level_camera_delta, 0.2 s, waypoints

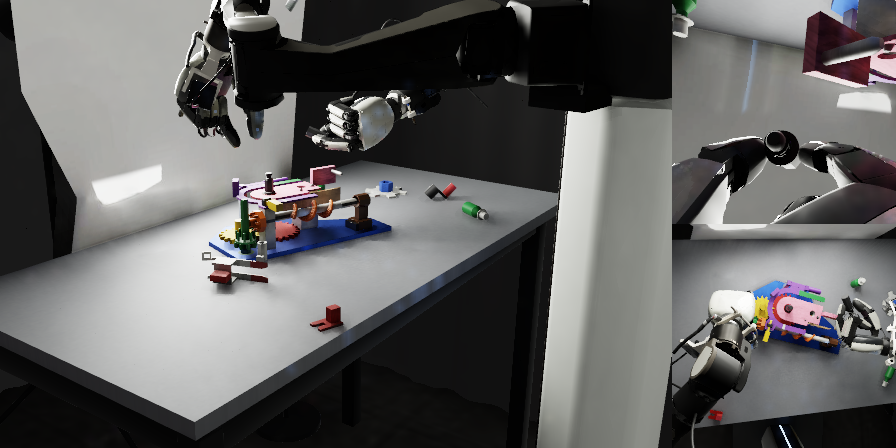R -28 316 1543, -86 35 36, -35 9 -93, 21, tips -13 -95 79, -12 -48 84, -23 -74 14, -41 -74 7, -58 -73 -5. L -151 264 1282, 53 84 8, -74 42 53, 29, tips 12 -99 78, 13 -44 78, 18 -72 14, 35 -73 4, 53 -71 -3. Camera 492, 0 31 95, 100 0 0

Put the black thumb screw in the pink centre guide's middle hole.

R508494492504494505479t500500500i500500500 L519493522500497494507t500501500r500500500
